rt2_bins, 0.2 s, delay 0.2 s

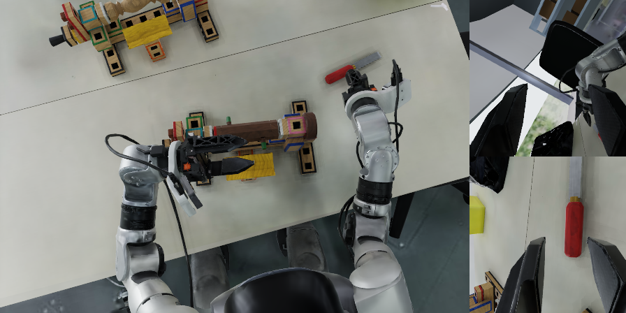R 377 -268 65, 74 -19 -65, -68 -19 -71, 31. L 241 -3 246, -14 -96 22, -46 -13 -88, 50. Camera 146 32 834, 16 -4 -99, -22 -98 0

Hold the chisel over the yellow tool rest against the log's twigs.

0 128 127 124 128 129 125 162 128 128 128 128 128 128 99
